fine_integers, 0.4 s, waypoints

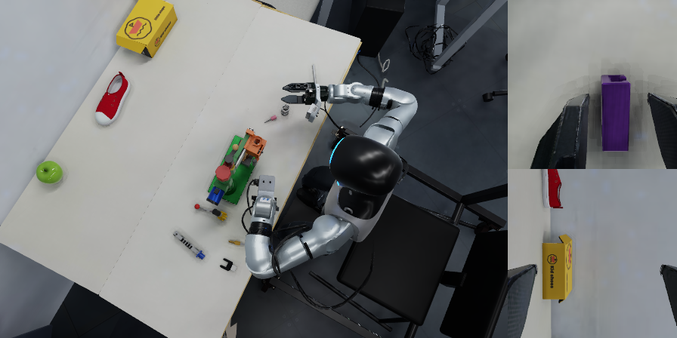R 299 -205 164, 88 47 -1, 2 -1 100, 70. L 201 106 28, 9 -24 -97, -92 -38 1, 34. Camera 156 274 1159, 11 -21 -97, -88 -47 0
29862,-20532,16413,9546,15689,15675,6985,20130,10632,2843,24769,-16514,3136,3429

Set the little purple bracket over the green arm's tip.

29853,-20525,16422,9540,15690,15686,7046,20316,10331,1272,24752,-16645,3252,3374
